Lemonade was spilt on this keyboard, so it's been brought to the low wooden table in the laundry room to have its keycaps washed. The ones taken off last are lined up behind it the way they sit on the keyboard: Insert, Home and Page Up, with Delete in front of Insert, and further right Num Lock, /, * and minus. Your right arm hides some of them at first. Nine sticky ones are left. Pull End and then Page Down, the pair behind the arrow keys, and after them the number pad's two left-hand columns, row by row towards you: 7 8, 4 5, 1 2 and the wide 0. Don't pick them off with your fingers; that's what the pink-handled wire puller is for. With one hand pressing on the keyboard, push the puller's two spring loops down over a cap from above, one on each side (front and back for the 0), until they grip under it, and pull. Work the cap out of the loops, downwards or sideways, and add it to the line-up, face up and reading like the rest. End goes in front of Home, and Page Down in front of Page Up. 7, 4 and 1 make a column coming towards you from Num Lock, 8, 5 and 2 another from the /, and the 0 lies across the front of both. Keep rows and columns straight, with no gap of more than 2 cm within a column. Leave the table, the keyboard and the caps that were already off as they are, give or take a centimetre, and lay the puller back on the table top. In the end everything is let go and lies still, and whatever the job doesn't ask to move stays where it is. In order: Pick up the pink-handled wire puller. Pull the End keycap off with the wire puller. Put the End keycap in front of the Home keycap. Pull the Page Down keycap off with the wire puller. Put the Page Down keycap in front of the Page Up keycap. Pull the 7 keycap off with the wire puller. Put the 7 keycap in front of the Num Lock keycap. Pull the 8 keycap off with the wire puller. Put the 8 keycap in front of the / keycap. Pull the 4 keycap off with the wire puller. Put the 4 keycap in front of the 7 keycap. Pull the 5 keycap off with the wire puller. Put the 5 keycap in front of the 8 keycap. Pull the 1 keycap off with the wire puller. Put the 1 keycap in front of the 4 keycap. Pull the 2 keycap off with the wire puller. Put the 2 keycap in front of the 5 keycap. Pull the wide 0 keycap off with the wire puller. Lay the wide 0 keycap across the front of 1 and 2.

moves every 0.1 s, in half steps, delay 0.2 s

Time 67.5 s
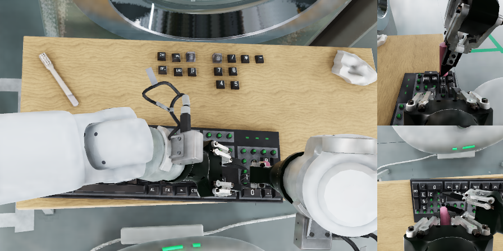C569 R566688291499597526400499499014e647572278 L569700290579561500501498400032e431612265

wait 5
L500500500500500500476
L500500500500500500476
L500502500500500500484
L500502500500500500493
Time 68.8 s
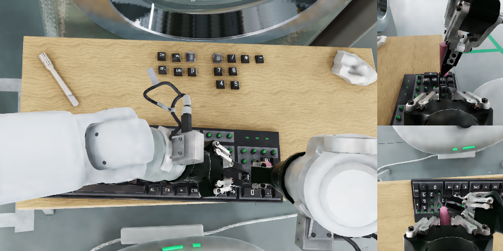C569 R566687291500597526400500499014e647572277 L570699290579561499500499400016e431613265

R508480501 L482510518
R516488502 L466504534
R524506499 L456500581502496502490
R530518500e526506483 L458498614502494502490
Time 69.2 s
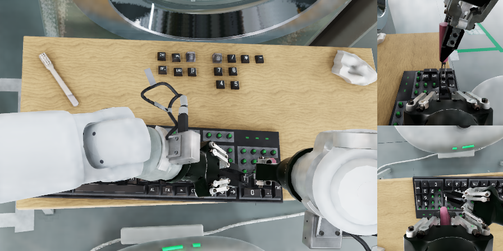C569 R567683291499597526400499499014e650571275 L568702291579561498499498400016e431613266

R529530495e519508490 L473500640502492500490
R525534497 L486504647502492500490
R517532494 L497524639502494500490
R511526495 L500540629502494500490
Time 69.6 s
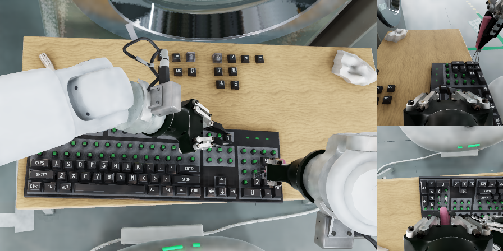C569 R572686292499596527400499499014e654572273 L562702312579562500502498400016e434613268

R504516497 L500548585500494500490
R502508496 L496546550
L498528518500498500514
L497512508500498502507
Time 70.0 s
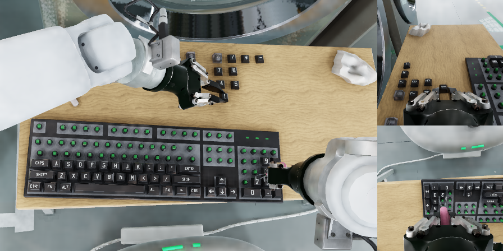C569 R574690291499597526400499499014e655574274 L562709332579561503505499400016e442617277

L498502502
hold
hold
hold
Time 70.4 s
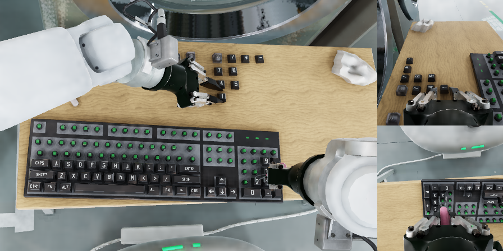C569 R574690291499597526400499499014e655574274 L562712334579562504507498400023e443618278

L494488499
L490474501
L482456482502502498500
L479444461
L469452426500504500500
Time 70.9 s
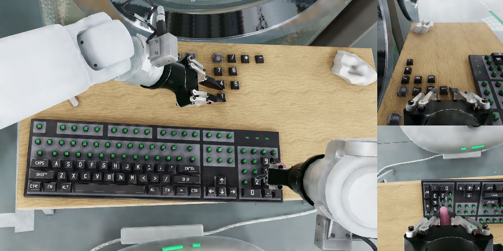C569 R574690291499597526400499499014e655574274 L561708333578562504506499400023e441616276

L462464401
L458484384498504500500
L460492378498506498500
R500502500 L466512381498506500500
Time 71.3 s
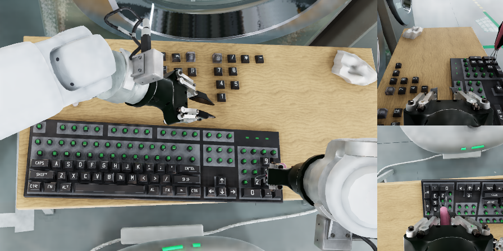C569 R574690291499597526400499499014e655574274 L553700319578562503504499400023e431612265

R500502498 L471522388
R502506496 L488528416498504498500
R502510496 L498530447
R502514498 L501520478
